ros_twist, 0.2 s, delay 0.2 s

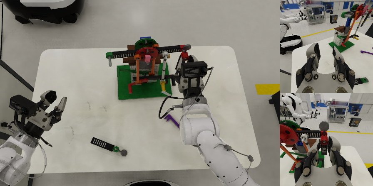R 550 -121 307, 100 4 3, 4 -100 0, 23. L 459 307 261, 86 -51 -4, -51 -86 0, 40. Camera 186 53 897, 39 -2 -92, -6 -100 0

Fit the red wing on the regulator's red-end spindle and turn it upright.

right_twist: {linear: {x: 0.025, y: 0.002, z: 0.004}, angular: {x: 0.00, y: 0.00, z: 0.00}}
right_gripper: {position: 0.000}
left_twist: {linear: {x: 0.000, y: 0.000, z: 0.000}, angular: {x: 0.00, y: 0.00, z: 0.00}}
left_gripper: {position: 0.040}
